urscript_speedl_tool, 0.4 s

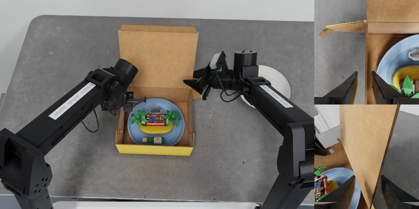R 105 705 447, -88 37 30, 42 26 87, 34. L -117 754 371, 0 97 25, 100 1 -3, 19. Camera 848, 0 89 45, 100 0 0

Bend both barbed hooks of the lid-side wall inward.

speedl(in_tool([-0.016, 0.008, -0.115, -0.05, -0.24, -0.24]), a=5) # right
rq_move(158) # right
speedl(in_tool([0.015, -0.023, -0.088, -0.07, 0.11, 0.43]), a=5) # left
rq_move(198) # left
